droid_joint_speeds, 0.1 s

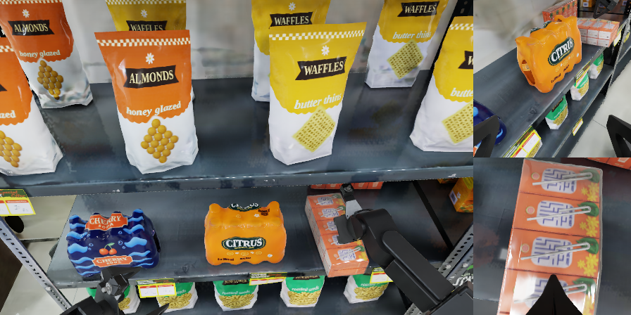R joints -32 38 38 -93 -43 -19 65, 520 -262 103, 54 9 -83, 20 -98 3, 0. L joints -14 -48 0 122 40 -26 -25, 327 212 191, 66 -66 -35, -74 -65 -16, 99. Camera -14 29 869, 73 -1 -68, -4 -100 -2

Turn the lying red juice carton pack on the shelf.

[-0.29, -0.23, 0.17, 0.35, 0.00, 0.30, -0.02, 1.00, 0.00, 0.00, 0.00, 0.00, 0.00, 0.00, 0.00, 0.00]
